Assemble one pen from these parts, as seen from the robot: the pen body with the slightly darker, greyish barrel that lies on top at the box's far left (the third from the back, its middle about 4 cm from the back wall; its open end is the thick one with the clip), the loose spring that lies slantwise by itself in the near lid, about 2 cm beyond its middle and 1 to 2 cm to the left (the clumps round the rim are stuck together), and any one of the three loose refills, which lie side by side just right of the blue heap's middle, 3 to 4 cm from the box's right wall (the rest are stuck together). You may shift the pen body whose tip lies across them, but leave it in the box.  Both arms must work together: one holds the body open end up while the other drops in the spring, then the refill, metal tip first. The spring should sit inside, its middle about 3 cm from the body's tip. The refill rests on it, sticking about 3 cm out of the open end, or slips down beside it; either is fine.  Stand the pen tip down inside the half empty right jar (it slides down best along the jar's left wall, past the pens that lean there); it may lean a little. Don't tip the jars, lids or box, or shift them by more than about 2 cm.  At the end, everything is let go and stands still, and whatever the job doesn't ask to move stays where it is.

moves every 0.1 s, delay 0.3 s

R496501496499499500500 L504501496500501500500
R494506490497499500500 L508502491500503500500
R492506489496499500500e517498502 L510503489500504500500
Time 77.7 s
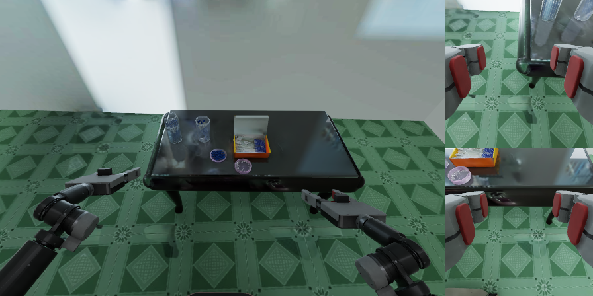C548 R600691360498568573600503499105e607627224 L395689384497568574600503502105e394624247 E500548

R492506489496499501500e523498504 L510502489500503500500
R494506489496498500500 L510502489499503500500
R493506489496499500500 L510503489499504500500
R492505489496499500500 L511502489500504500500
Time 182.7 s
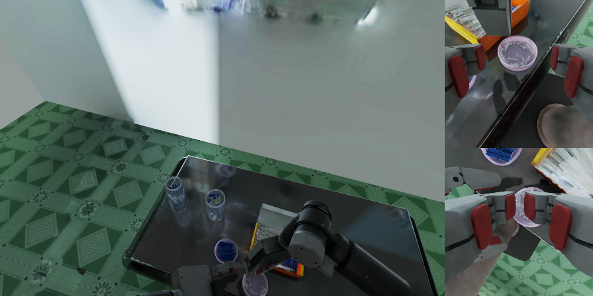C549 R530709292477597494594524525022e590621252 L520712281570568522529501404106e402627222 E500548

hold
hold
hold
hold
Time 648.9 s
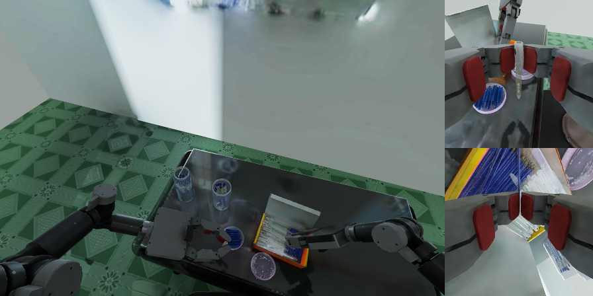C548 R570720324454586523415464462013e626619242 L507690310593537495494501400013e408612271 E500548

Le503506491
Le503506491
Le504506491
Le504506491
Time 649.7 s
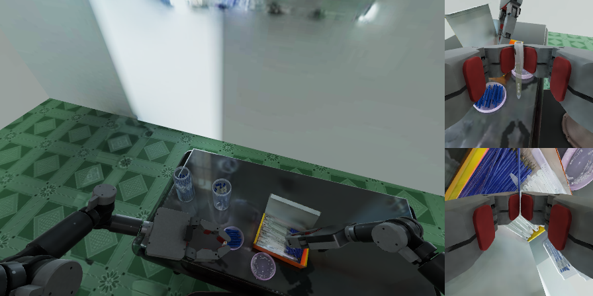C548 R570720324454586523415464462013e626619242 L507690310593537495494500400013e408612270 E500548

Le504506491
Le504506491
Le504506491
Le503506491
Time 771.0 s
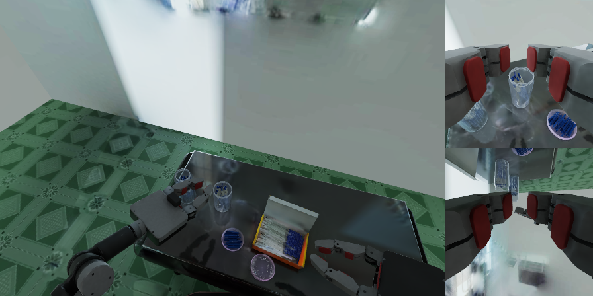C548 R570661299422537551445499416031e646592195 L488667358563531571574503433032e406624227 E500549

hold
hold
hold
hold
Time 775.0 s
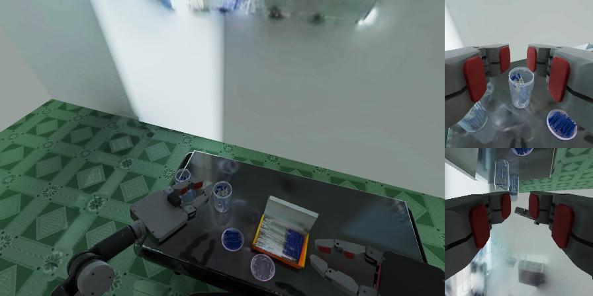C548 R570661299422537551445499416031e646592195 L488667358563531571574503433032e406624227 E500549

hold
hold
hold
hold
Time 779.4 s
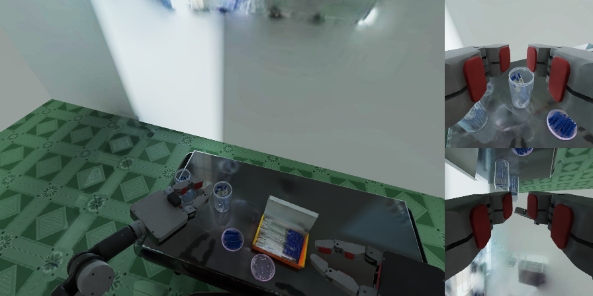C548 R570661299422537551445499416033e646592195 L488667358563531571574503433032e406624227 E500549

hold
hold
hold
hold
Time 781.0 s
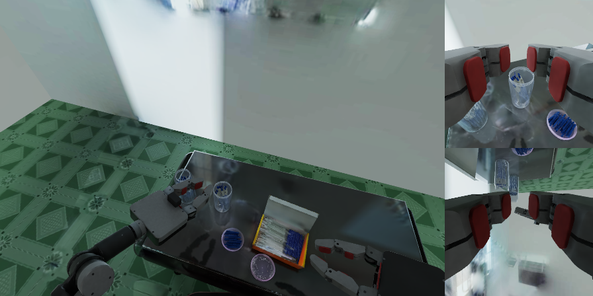C548 R570661299422537551445499416030e646592195 L488667358563531571574503433032e406624227 E500549

hold
hold
hold
hold
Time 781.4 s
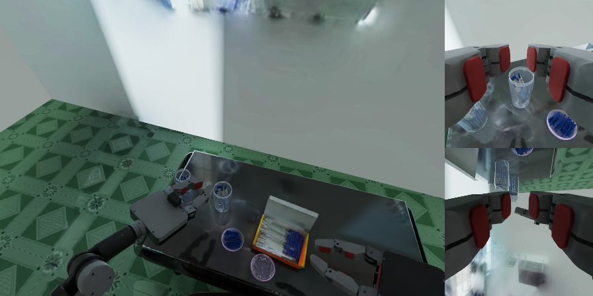C548 R570661299422537551445499416031e646592195 L488667358563531571574503433032e406624227 E500549

hold
hold
hold
hold
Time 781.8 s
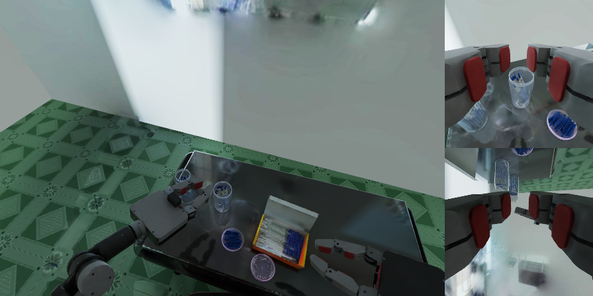C548 R570661299422537551445499416034e646592195 L488667358563531571574503433032e406624227 E500549

hold
hold
hold
hold
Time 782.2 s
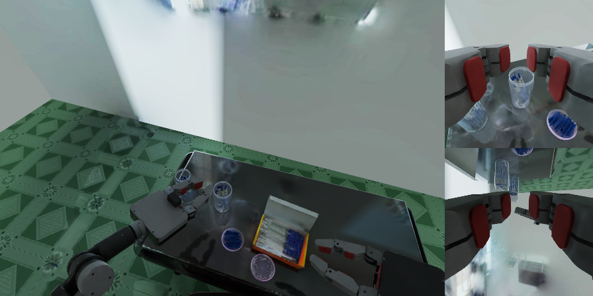C548 R570661299422537551445499416034e646592195 L488667358563531571574503433032e406624227 E500549

hold
hold
hold
hold
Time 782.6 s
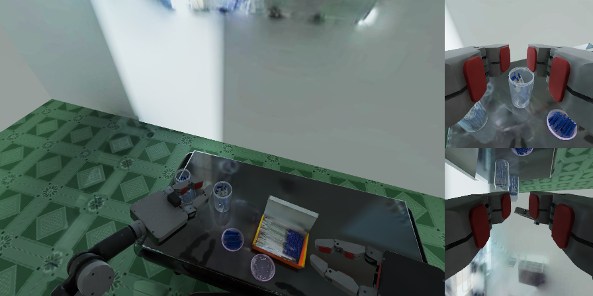C548 R570661299422537551445499416034e646592195 L488667358563531571574503433032e406624227 E500549

hold
hold
hold
hold
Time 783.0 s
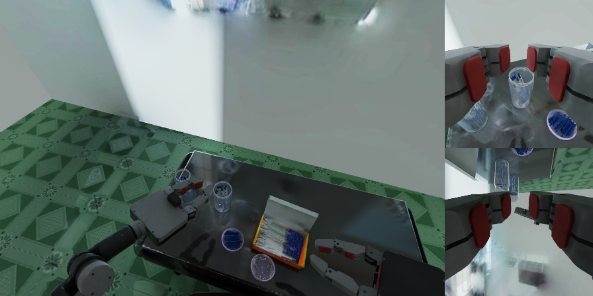C548 R570661299422537551445499416034e646592195 L488667358563531571574503433032e406624227 E500549

hold
hold
hold
hold
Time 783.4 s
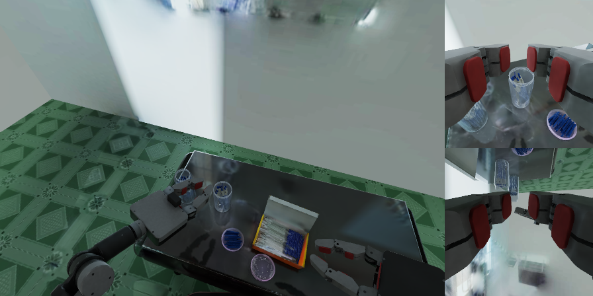C548 R570661299422537551445499416034e646592195 L488667358563531571574503433032e406624227 E500549

hold
hold
hold
hold
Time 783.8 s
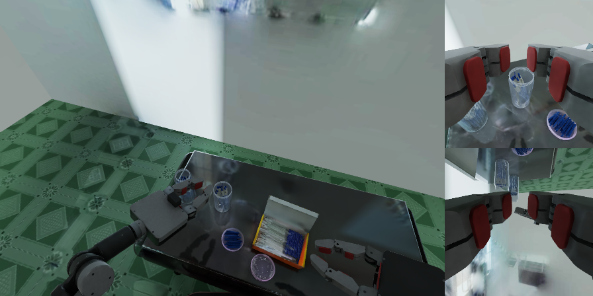C548 R570661299422537551445499416034e646592195 L488667358563531571574503433032e406624227 E500549

hold
hold
hold
hold
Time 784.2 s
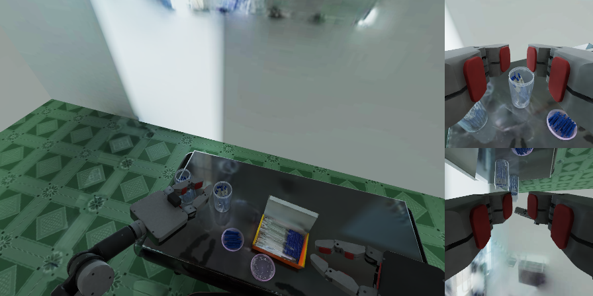C548 R570661299422537551445499416034e646592195 L488667358563531571574503433032e406624227 E500549

hold
hold
hold
hold
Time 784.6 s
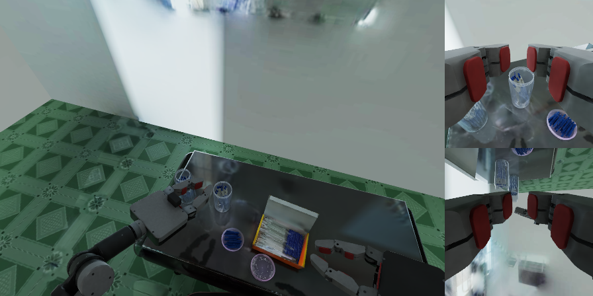C548 R570661299422537551445499416031e646592195 L488667358563531571574503433032e406624227 E500549

hold
hold
hold
hold
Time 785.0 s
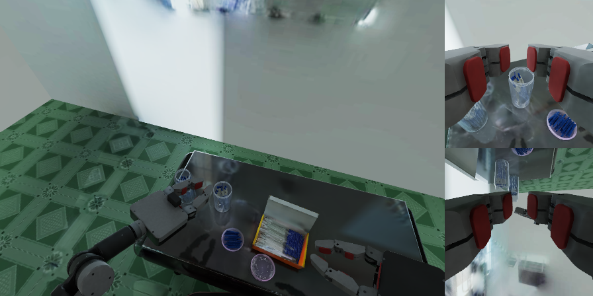C548 R570661299422537551445499416031e646592195 L488667358563531571574503433032e406624227 E500549

hold
hold
hold
hold
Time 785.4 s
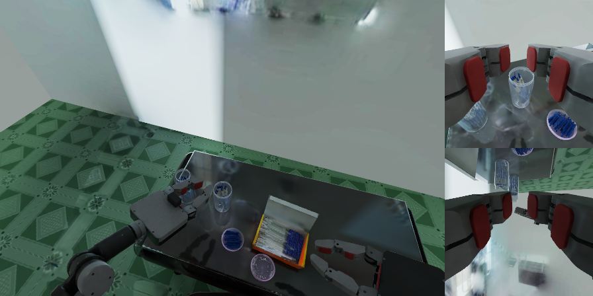C548 R570661299422537551445499416031e646592195 L488667358563531571574503433032e406624227 E500549

hold
hold
hold
hold
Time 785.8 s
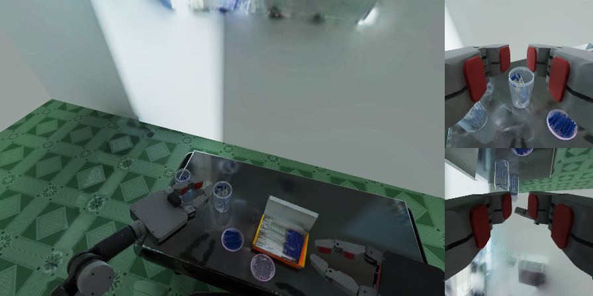C548 R570661299422537551445499416030e646592195 L488667358563531571574503433032e406624227 E500549

hold
hold
hold
hold
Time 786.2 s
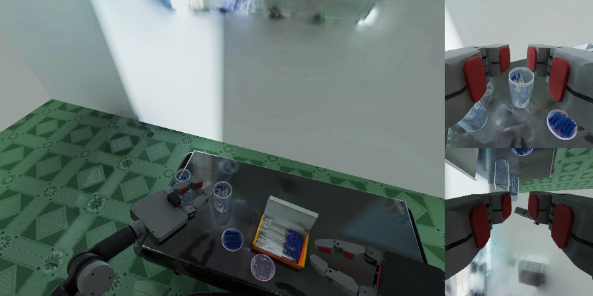C548 R570661299422537551445499416030e646592195 L488667358563531571574503433032e406624227 E500549

R500505500499503499500
R500511499497505498500
R499513498496506498500
R499514499497506497500
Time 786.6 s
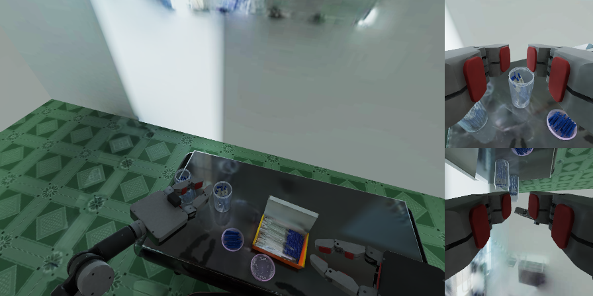C548 R570662299423538552444499417030e645592194 L488667358563531571574503433032e406624227 E500549

R499513499497505498500
R499509499497504499500
R499509499498504498496e487504491
R499512499497505498500e484505489
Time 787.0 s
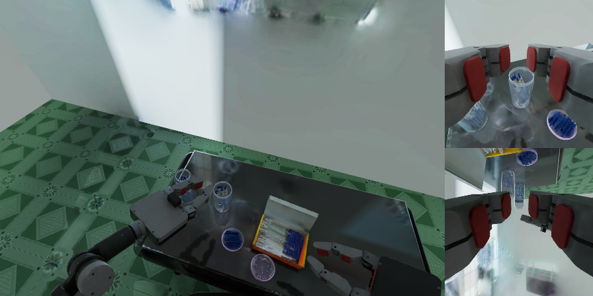C548 R570668299429543556438498422032e641591190 L488667358563531571574503433032e406624227 E500549

R500513499496506498508
R500512499497505498500
R499513499497505498500
R499509499498504499500
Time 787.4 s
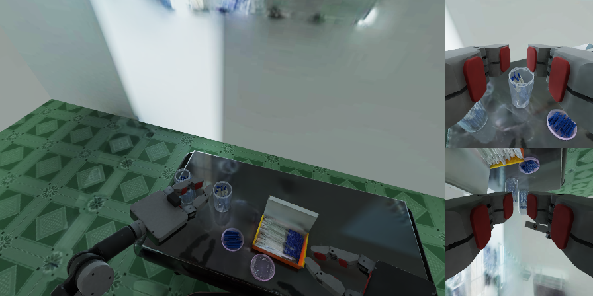C548 R570673298434547558432496427027e637592186 L488667358563531571574503433032e406624227 E500549

R498509499498504499500
R499512499496505498500
R499513499496506498500
R500513499497506497500e485504493
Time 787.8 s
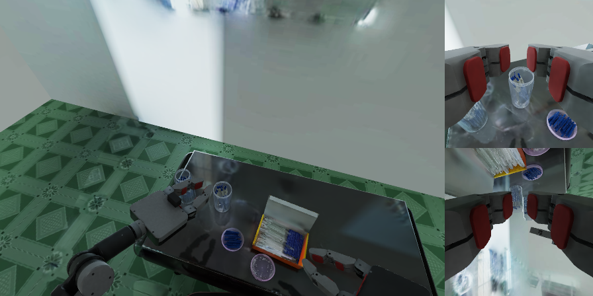C548 R570677298439551561427495432029e633593184 L488667358563531571574503433032e406624227 E500549

R499513499497505498500e486504494
R499508500498503499500
R499509499497504498493
R499513499497505498500
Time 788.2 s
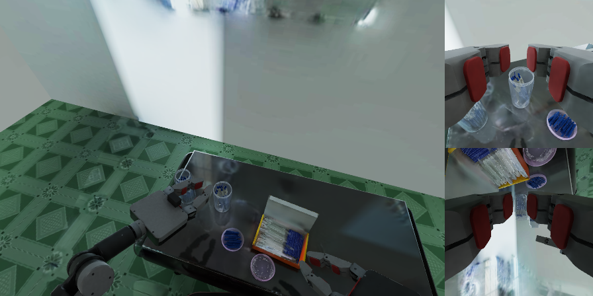C548 R569683298447557563422494438029e629593182 L488667358563531571574503433032e406624227 E500549

R498513498497505498500e494503498
R499513499496506498500
R500513499496506497500
R498509499498503498500
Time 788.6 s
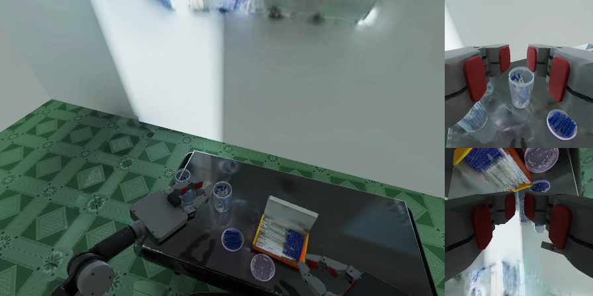C548 R569689297454562563417494445022e628594181 L488667358563531571574503433032e406624227 E500549

R497509498498503499500e504504505
R499512499497505498500
R498513498497504498500
R496513498497505498500
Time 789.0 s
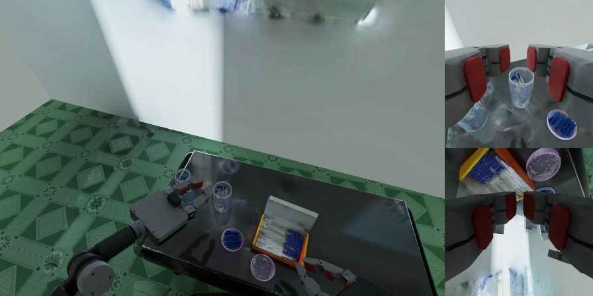C548 R569693297459565564413494451021e629596183 L488667358563531571574503433032e406624227 E500548

R498513499496506498500e512511518
R497508499498503499500e511507515
R497509499498502498496
R500512500497505498500
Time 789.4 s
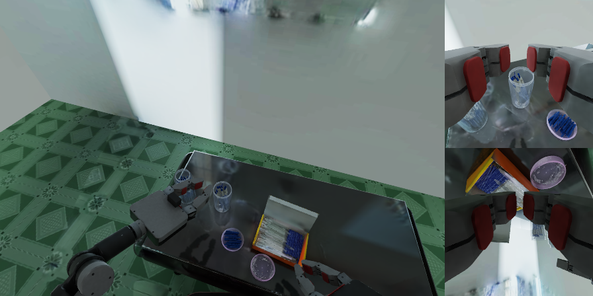C548 R569699297468570564408495460020e632599188 L488667358563531571574503433032e406624227 E500548

R498513499497505498500
R498513499496505498500
R498513500496506498500
R498508501498504499500
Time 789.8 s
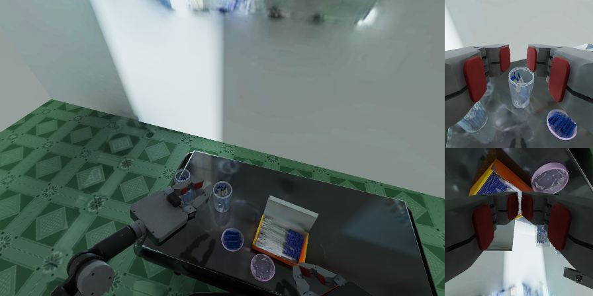C548 R569703297473573563407496465015e633603192 L488667358563531571574503433032e406624227 E500548

R498508500498503499500
R499512499497505498500
R498513499497506498500
R498513500497505498500
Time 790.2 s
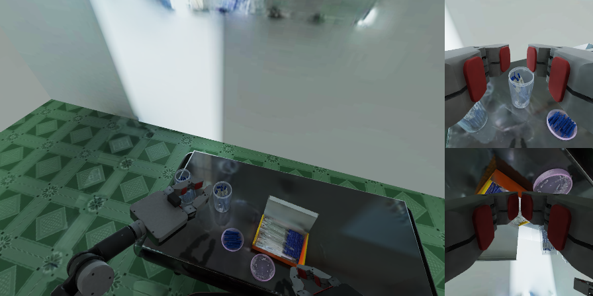C548 R569709297480577561404498472016e626608193 L488667358563531571574503433032e406625227 E500548

R498514500496505498500
R499508500498504498500
R499508503
R501511504
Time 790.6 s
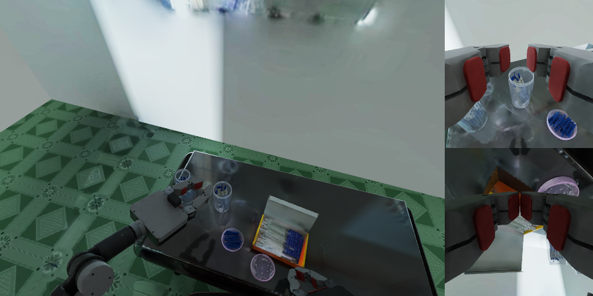C548 R568715296488581558402500480013e620612194 L488667358563531571574503433032e406625227 E500548

R502511504
R502511503
R502510503
R501509503
